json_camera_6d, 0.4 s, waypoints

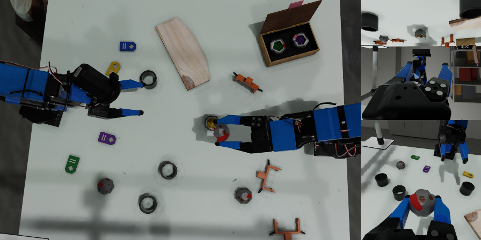R 83 26 584, -91 14 39, -11 -99 11, 35. L -89 -34 612, 89 20 42, 13 -98 17, 49. Camera 722, 0 -16 -99
{"right": {"position": [0.083, 0.026, 0.584], "rotation": [-0.405, -0.058, -0.912, -0.106, -0.988, 0.110], "gripper": 0.035}, "left": {"position": [-0.089, -0.034, 0.612], "rotation": [-0.444, 0.095, 0.891, 0.135, -0.976, 0.171], "gripper": 0.049}}

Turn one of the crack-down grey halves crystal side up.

{"right": {"position": [0.093, 0.054, 0.618], "rotation": [-0.745, -0.201, -0.636, -0.004, -0.952, 0.306], "gripper": 0.000}, "left": {"position": [-0.089, -0.034, 0.612], "rotation": [-0.443, 0.094, 0.891, 0.135, -0.976, 0.171], "gripper": 0.050}}
